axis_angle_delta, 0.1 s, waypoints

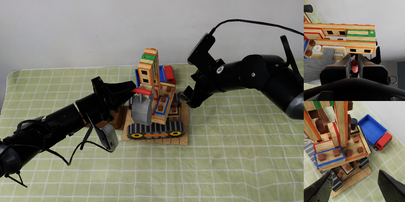R 366 -73 229, 42 48 -77, 82 -57 9, 62. L 322 74 282, 56 -82 -7, 7 -4 100, 12. Camera 13 -3 711, 54 5 -84, 1 -100 -5

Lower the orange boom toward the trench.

right position: 0.4 3.0 1.1; rotation: 0.24 0.16 0.96 19.1; gripper: 6.2
left position: 2.1 1.6 -0.1; rotation: 0.75 0.49 -0.44 3.3; gripper: 1.0
